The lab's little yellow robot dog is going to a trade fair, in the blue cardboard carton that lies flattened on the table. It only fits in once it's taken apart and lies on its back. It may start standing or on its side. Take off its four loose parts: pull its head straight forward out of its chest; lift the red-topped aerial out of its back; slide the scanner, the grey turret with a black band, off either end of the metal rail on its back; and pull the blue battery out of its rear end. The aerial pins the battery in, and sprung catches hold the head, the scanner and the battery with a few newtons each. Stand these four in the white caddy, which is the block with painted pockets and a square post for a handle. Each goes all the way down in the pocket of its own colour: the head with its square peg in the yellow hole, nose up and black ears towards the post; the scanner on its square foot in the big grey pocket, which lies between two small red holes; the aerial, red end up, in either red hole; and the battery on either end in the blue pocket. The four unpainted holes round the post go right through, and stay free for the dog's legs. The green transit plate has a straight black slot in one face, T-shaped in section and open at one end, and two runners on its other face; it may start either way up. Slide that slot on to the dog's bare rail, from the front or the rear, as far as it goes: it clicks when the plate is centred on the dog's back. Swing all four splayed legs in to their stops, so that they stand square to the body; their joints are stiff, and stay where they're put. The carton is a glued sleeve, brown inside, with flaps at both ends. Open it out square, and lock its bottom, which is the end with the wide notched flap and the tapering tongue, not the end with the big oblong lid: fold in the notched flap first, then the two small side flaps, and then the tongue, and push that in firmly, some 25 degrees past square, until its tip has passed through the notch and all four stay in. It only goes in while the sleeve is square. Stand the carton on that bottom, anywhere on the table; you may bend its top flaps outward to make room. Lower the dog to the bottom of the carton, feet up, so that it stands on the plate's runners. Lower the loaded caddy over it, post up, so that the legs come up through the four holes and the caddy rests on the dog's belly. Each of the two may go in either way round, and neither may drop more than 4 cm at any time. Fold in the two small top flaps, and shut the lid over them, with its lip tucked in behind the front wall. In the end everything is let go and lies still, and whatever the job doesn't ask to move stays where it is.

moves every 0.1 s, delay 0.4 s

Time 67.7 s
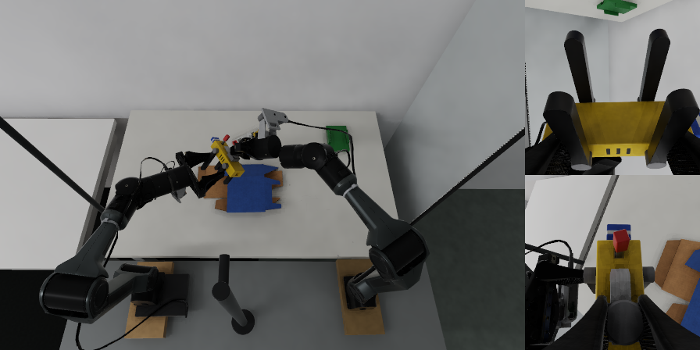C561 R483679364423558528564566539024 L469687359582525551447500585067

R511502482 L501500498
R509503485 L501500498
R504503493 L501500498
R500503498 L501500498
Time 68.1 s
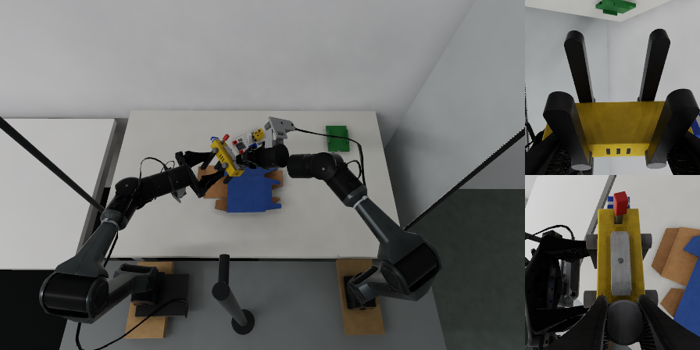C561 R488679357423558528564566539024 L469687360582525551447500585067

R498504502
R498504503
R498504503
R498504504
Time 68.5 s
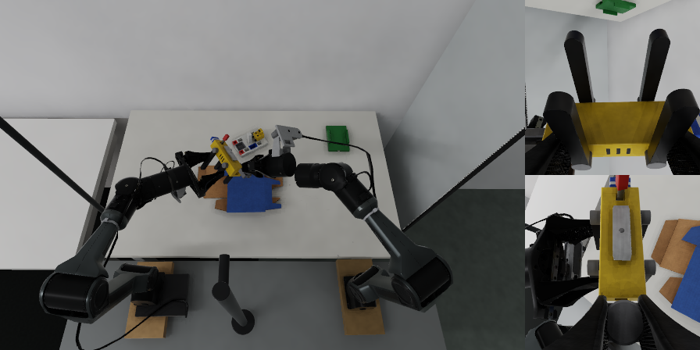C561 R491678351423557528563566540024 L469687360582525551447500585067

R499505518500504499500
R501506533501507497500
R503506546502509495500
R504502539502508496500
R507507537503507495500 L502514493498503501490
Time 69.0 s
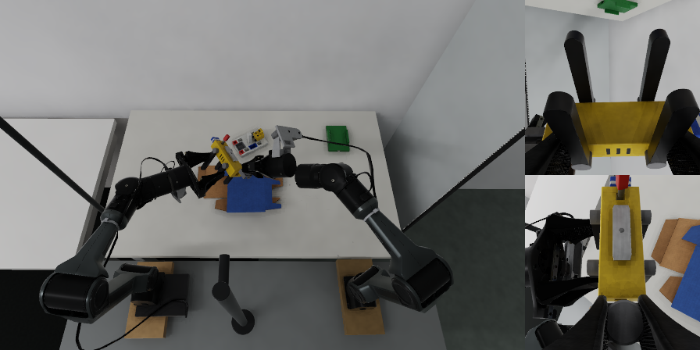C561 R491679351423557528563566540024 L469686359583525551448500585067

R508512536504507493500 L504527485494506502490
R508515537505507492500 L505535481493508503490
R509520540505506491500 L505528484494507503490
R510522541506506490500 L504519488497506503490
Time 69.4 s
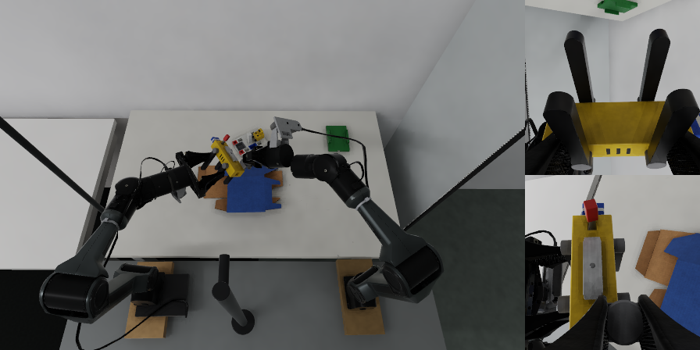C561 R491682361428561532569563536024 L469687359583525550448500585067

R510519538507505490500 L503511492499504502490
R509520537508504489500 L503508494499503501490
R508521538509503489500 L502506496
R507519536509503489500 L502505496
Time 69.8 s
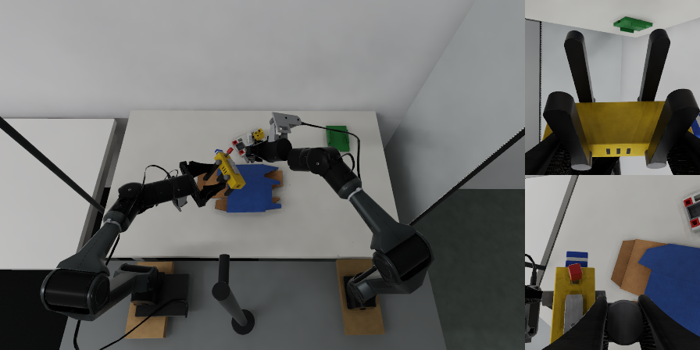C561 R493689370436568536577555533024 L470695355585530544453505588067

R506521536509501489490 L502504496
R504521536510500488490 L502504496
R503517533510499489490 L502504497
R499517534512498488490 L502503497
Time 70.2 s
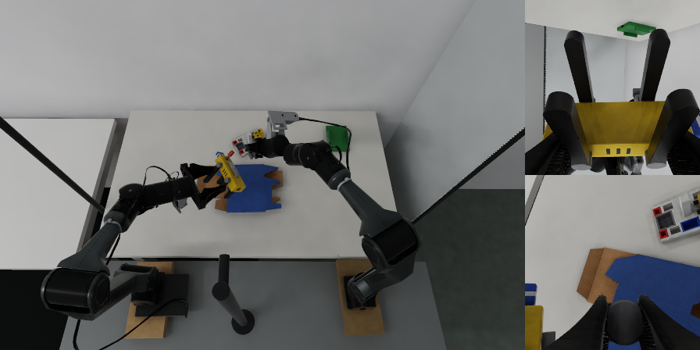C561 R495699379446574540584543534024 L470696354585531542454505589067

R496517534513496488490 L502502498
R493514531513495490490
R491512528513494491490
R489507526513494492490
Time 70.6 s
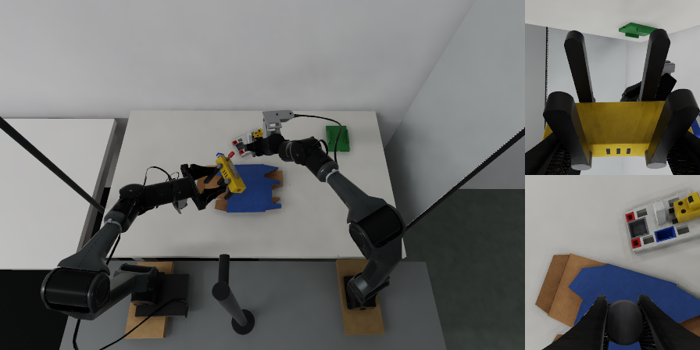C561 R496710388455579542588531536023 L470697353585531542455505589067

R488502524513494493490
R489497521513494494490
R492491517511495496490
R493487515512496497490
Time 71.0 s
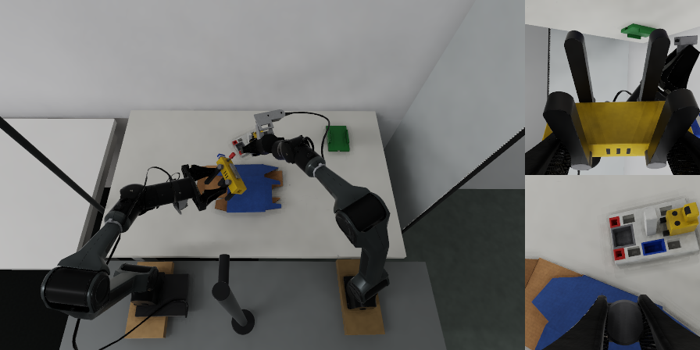C561 R494721396462581544589519541023 L471697353586531541455505589067

R493484515512496498490
R493482514512496498490
R493482514511496498490
R493481513511496498490
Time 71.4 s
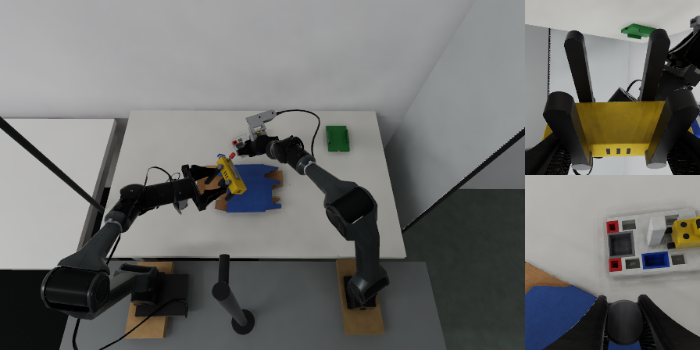C561 R491728400465582546588511547023 L471697353586531541456505589067

R493481513511496498490
R493481513512496499490
R495479511511496500490
R497477509510497500490
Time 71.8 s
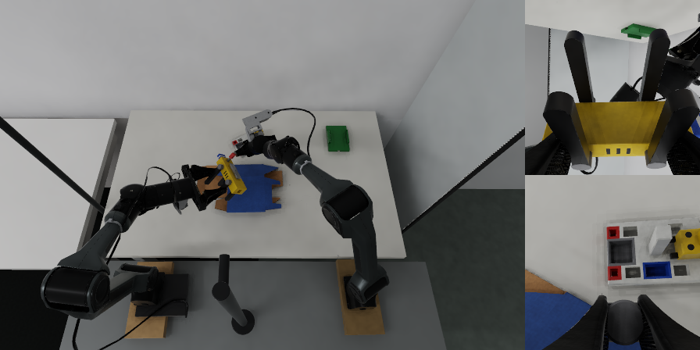C561 R489730402466581547586506550023 L471697353586531541456505589067

R498475508509498501490
R498475508508499501490
R498475508508499501490
R499475507508499501490
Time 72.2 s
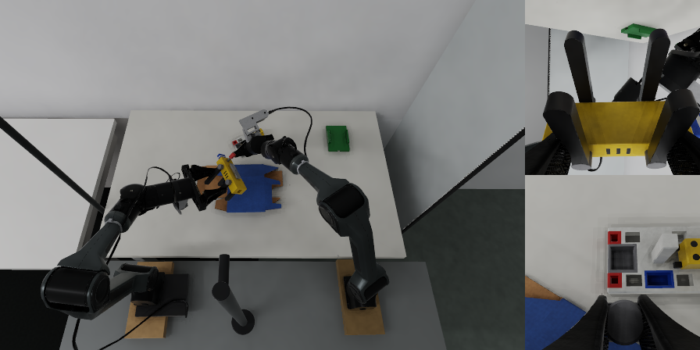C561 R488732404467581549585503553023 L471697353586531541456505589067

R499478506507499501490
R499482504505499502490
R499486502503500502490
R500492501
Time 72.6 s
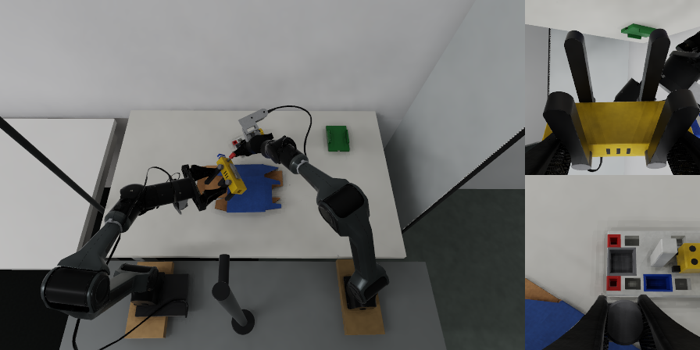C561 R487731405467580550584501554023 L471697353586531541456505589067

R500497500
hold
hold
hold
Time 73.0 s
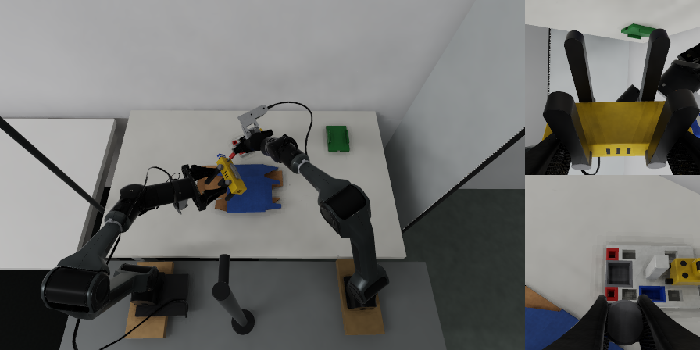C561 R487727406466577553584500555023 L471697353586531541456505589067

R493506512501501500490
R485511524502501501490
R480517530
R484520522
R491525513497502499490
R496527507495502498490
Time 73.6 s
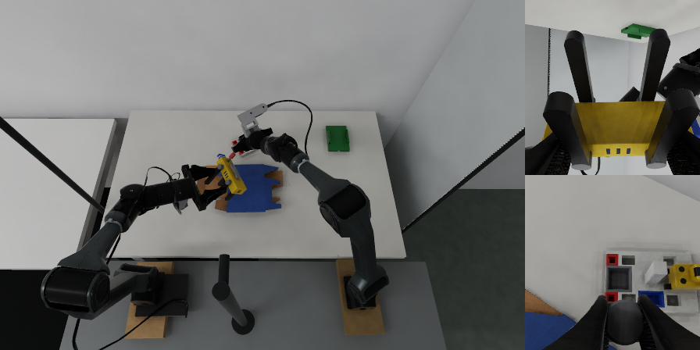C561 R486725408465576555584499554023 L471697353586531541456505589067

R498526504495502497490
R499525502495502497490
R500521501496502497490
R500516500496501498490
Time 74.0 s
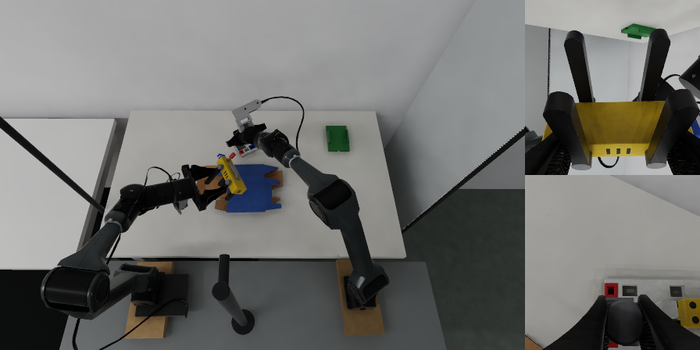C561 R481730416465575557584499553023 L471697353586531541456505589067

R500513500498501499490
R499512501
R498512502500501500490
R497512502502500501490
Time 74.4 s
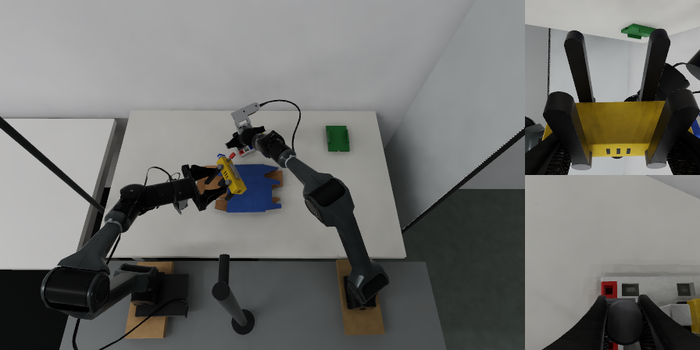C561 R480737417467577555585499552023 L471697353586531541456505589067

R497510502
R498508500
R500507499
R500506498
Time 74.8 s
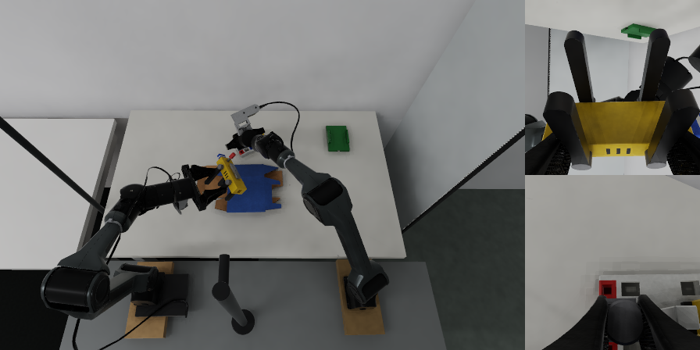C561 R480740418468577555586499551023 L471697353586531541456505589067

R500506498
R500505498
R501506498
R501505498
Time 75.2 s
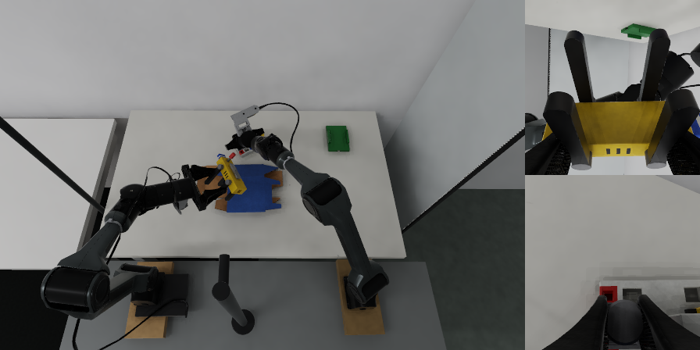C561 R480740419467576556586499552023 L471697353586531541456505589067

R500503499
hold
hold
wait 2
R500503500
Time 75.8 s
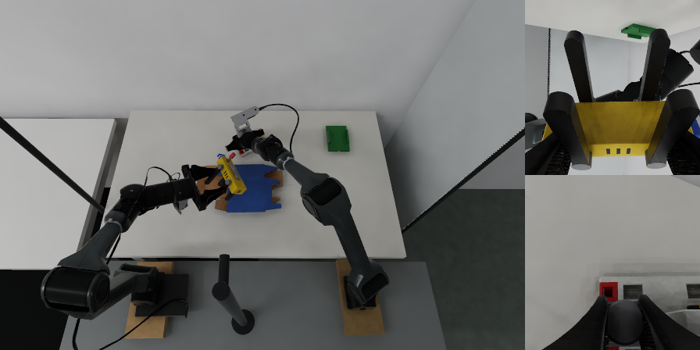C561 R480742418467576556586499552023 L471697353586531541456505589067

R500507499
R501509499
R501510498
R503507499
R505504500500501500490
R498502497500497500490
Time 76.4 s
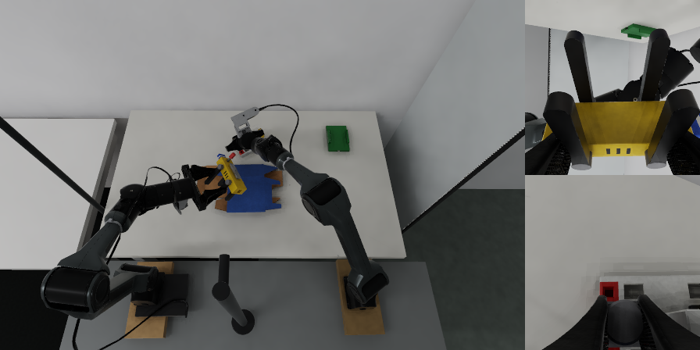C561 R480743418467576556586499552023 L471697353586531541456505589067

R493502493500494500490
R492501493500493500490
R498503497499499500490
R504505501499505500490
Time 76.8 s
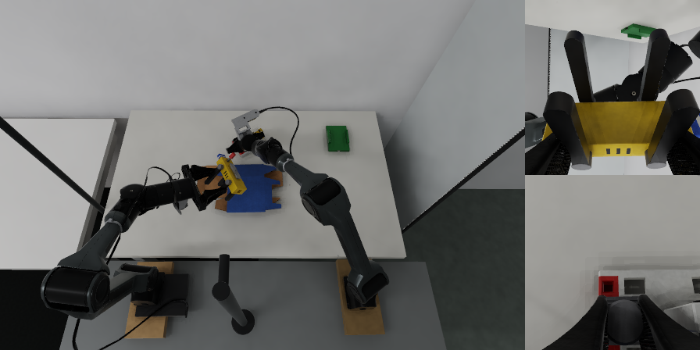C561 R480745418467576556586499552023 L471697353586531541456505589067

R508506503498508500490
R509507503498508500490
R509506503498507499490
R506507501499502499490
